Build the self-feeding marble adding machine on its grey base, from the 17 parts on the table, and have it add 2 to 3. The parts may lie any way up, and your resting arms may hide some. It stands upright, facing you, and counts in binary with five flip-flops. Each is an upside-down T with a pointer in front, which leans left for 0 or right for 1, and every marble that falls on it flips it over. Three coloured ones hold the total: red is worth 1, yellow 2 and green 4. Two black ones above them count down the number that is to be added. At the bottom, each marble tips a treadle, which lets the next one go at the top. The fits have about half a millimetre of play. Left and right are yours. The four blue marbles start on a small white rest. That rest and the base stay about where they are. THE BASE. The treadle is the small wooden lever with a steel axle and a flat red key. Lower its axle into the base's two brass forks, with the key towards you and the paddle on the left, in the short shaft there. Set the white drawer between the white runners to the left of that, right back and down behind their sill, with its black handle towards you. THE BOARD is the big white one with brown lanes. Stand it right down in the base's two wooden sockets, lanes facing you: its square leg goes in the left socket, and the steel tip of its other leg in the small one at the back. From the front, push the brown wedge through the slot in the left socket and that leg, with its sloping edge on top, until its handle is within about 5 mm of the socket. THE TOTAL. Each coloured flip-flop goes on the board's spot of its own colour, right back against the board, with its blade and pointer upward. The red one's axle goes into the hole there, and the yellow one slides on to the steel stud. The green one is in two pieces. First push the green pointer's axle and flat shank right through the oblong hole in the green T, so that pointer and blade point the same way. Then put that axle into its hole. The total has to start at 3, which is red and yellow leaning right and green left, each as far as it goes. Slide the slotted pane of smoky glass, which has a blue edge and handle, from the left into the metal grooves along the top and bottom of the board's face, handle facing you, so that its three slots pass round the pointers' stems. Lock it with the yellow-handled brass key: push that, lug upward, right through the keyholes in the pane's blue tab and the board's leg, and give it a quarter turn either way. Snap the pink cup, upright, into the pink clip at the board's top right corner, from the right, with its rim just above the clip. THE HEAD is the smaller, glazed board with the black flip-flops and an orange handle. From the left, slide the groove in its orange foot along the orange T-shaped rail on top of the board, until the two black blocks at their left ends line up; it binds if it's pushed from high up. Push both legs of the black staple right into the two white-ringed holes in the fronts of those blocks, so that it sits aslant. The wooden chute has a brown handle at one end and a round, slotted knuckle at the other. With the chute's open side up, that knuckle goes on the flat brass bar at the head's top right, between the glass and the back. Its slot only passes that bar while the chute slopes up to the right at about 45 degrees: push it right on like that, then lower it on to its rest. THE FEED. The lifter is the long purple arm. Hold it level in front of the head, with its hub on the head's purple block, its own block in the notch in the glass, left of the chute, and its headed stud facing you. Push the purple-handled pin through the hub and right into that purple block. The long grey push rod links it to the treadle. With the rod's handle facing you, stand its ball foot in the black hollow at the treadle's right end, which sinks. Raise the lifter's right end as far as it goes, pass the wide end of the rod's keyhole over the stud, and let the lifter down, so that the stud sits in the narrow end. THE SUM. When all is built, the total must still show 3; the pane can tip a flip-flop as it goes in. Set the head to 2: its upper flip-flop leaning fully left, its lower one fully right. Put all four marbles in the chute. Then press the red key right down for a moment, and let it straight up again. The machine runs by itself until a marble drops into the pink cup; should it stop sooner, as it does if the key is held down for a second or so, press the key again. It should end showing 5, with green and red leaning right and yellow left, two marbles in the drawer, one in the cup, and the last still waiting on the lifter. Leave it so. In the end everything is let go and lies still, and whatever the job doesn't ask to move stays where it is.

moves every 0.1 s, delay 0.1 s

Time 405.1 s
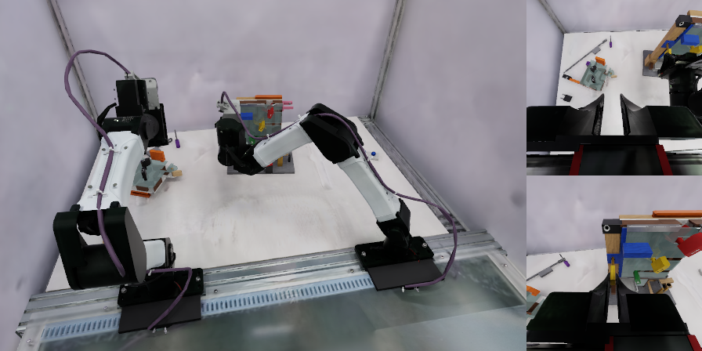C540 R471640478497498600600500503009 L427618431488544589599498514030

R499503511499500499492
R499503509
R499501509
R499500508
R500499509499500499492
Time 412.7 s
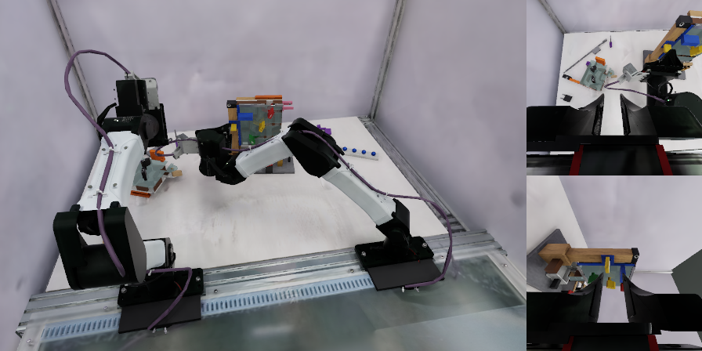C540 R467641474497500600498400500036 L427618431488544589599498514030

R498511497
R498510498
R498510499
R498509500
R499504501
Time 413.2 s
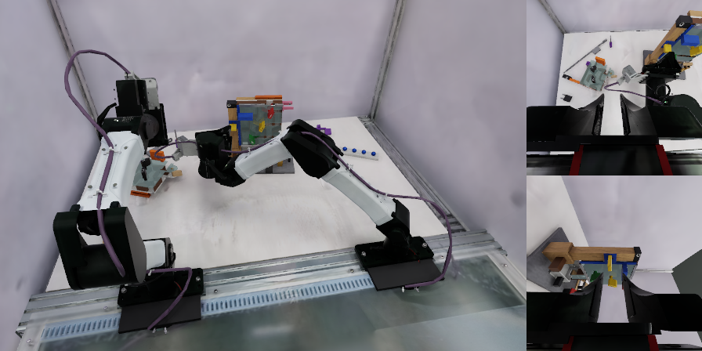C540 R467644473498500600497400500036 L427618431488544589599498514030

hold
R499496501
R499495501
R500497501
R500498500
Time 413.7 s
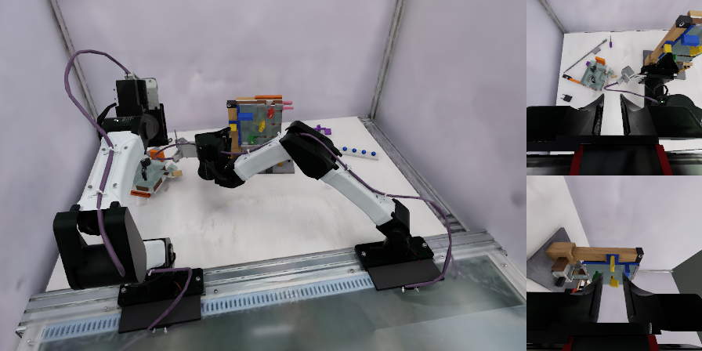C540 R467644473498500600497400500036 L427618431488544589599498514030

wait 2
R513493502498499505500 L492508494494501502500
R526487504496499510500 L483517489487503503500
R540483502494500516500 L476526481481504504526
R546470500494501522500 L475530476477506503526
R538466501496501523500 L487524479481508502519
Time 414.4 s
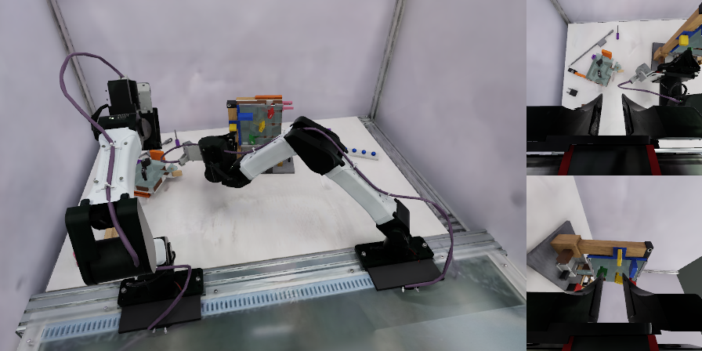C540 R475645472498507600502400507036 L418624427484556581598503518055

R539471499496502523500 L490523476481509500500
R540483496495502521500 L490523475481509499500
R538495495494501516500 L490520477482508499500
R542494495494502517500 L487523474481508498500
R544489496494502520500 L489524473480509498500
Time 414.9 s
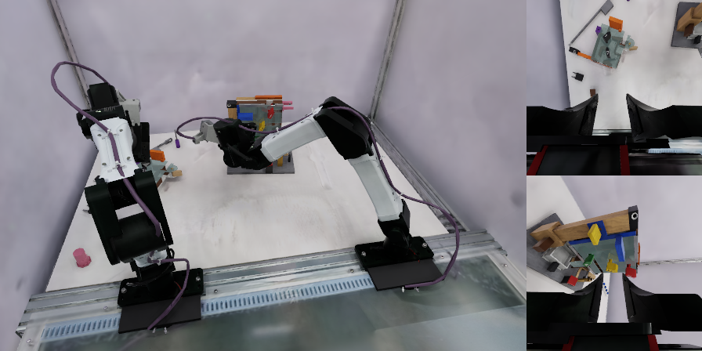C540 R487638471499511599524404511036 L411632420485571569599506514056

R541489495494502518500 L490521475483508497500
R544487495494502520500 L491518477484507498500
R544489494494502521500 L494514479486507498500
R541495494494502518500 L496509483489506499500
R543495494493502518500 L494510483489505499500
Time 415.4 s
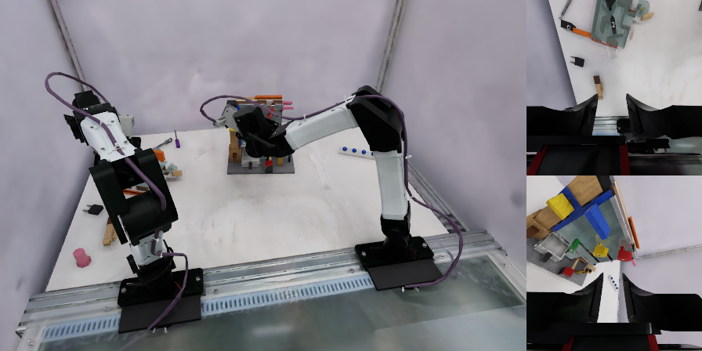C540 R503633468499518598546413517036 L404640412489584553599508509056

R544495493492502519500 L492511482488504499500
R540498493493502516500 L492510483489503499500
R542497492492503518500 L487515478485504499500
R542498492492502519500 L484519473481505498500
R539503492492502516500 L485519473481505498500
